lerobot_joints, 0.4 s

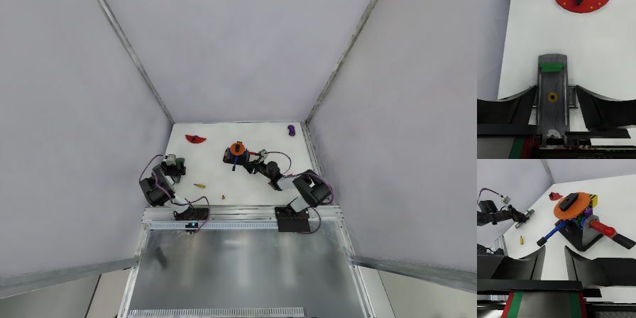R joints 34 89 20 61 -15 24, 287 -40 122, 65 75 -13, 64 -63 -44, 42. L joints 38 92 25 32 33 23, 320 448 30, 87 -3 -49, -3 -100 -1, 86. Camera -146 2 970, 49 1 -87, -1 -100 -2
{"right_j1.pos": 34.1, "right_j2.pos": 88.6, "right_j3.pos": 20.0, "right_j4.pos": 60.6, "right_j5.pos": -14.6, "right_j6.pos": 24.4, "right_grip.pos": 48, "left_j1.pos": 38.0, "left_j2.pos": 92.4, "left_j3.pos": 24.6, "left_j4.pos": 31.5, "left_j5.pos": 33.5, "left_j6.pos": 22.8, "left_grip.pos": 98}

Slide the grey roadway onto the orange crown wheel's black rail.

{"right_j1.pos": 34.1, "right_j2.pos": 88.6, "right_j3.pos": 20.0, "right_j4.pos": 60.6, "right_j5.pos": -14.6, "right_j6.pos": 24.4, "right_grip.pos": 47, "left_j1.pos": 36.4, "left_j2.pos": 96.3, "left_j3.pos": 27.8, "left_j4.pos": 33.0, "left_j5.pos": 30.2, "left_j6.pos": 19.9, "left_grip.pos": 99}
